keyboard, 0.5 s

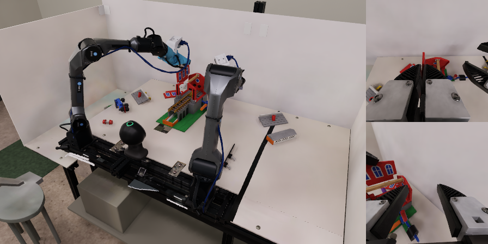R 163 505 1137, -17 25 95, 94 -25 23, 70. L -3 489 1177, 44 62 65, 85 -5 -53, 5. Camera 840, 0 57 82, 100 0 0

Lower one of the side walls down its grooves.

R> x1 L> d2 f2 s1 j1 x5
